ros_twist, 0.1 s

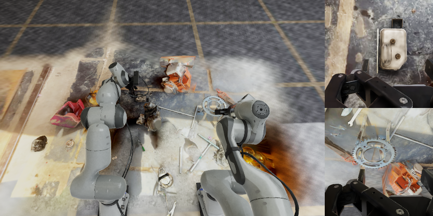R 353 -357 408, 50 1 -86, 0 100 1, 88. L 750 187 88, 1 -36 -93, -100 -2 0, 87. Camera -160 22 1253, 55 -3 -84, -4 -100 1

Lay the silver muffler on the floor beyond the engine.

right_twist: {linear: {x: 0.000, y: 0.000, z: 0.000}, angular: {x: 0.00, y: 0.00, z: 0.00}}
right_gripper: {position: 0.088}
left_twist: {linear: {x: -0.004, y: 0.016, z: 0.038}, angular: {x: 0.00, y: 0.00, z: 0.00}}
left_gripper: {position: 0.087}
